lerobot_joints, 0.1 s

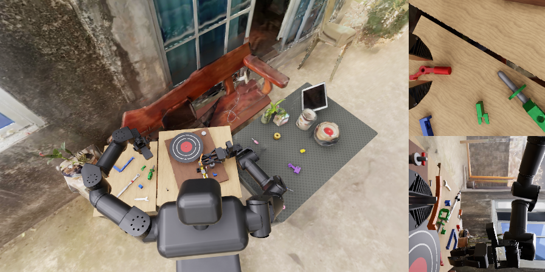R joints -29 -35 43 -80 -42 -12 78, 383 -25 130, -25 97 0, 97 25 0, 10. L joints -84 55 -91 -75 -22 -36 -71, 516 345 73, 12 7 -99, -51 86 0, 28. Camera -93 -20 1300, 49 -3 -87, -9 -100 -2
{"right_j1.pos": -28.7, "right_j2.pos": -34.8, "right_j3.pos": 43.1, "right_j4.pos": -79.7, "right_j5.pos": -41.8, "right_j6.pos": -12.2, "right_j7.pos": 78.1, "right_grip.pos": 10, "left_j1.pos": -84.4, "left_j2.pos": 55.3, "left_j3.pos": -90.9, "left_j4.pos": -75.1, "left_j5.pos": -22.4, "left_j6.pos": -36.3, "left_j7.pos": -70.6, "left_grip.pos": 30}

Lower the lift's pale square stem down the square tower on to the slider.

{"right_j1.pos": -28.6, "right_j2.pos": -34.3, "right_j3.pos": 43.3, "right_j4.pos": -78.7, "right_j5.pos": -41.4, "right_j6.pos": -12.6, "right_j7.pos": 78.2, "right_grip.pos": 0, "left_j1.pos": -84.4, "left_j2.pos": 55.3, "left_j3.pos": -90.9, "left_j4.pos": -75.1, "left_j5.pos": -22.4, "left_j6.pos": -36.3, "left_j7.pos": -70.6, "left_grip.pos": 30}
